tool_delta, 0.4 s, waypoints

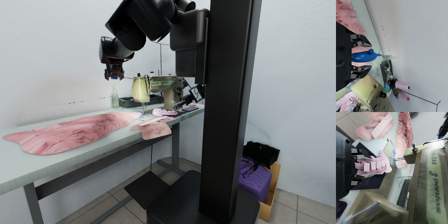R 54 245 1089, -83 55 12, 14 0 99, 45. L -312 39 937, -34 44 83, 93 0 38, 60. Camera 298, 0 25 97, 100 0 0

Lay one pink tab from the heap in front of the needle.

R493498522496501503501 L500500500500500500499
